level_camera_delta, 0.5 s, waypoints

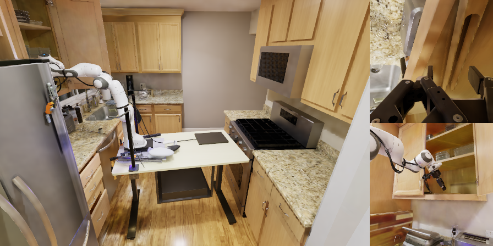R -1255 338 1650, -39 86 34, -90 -27 -34, 53. Camera 893, 0 38 92, 100 0 0

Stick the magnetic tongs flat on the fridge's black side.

R480521494499500500491
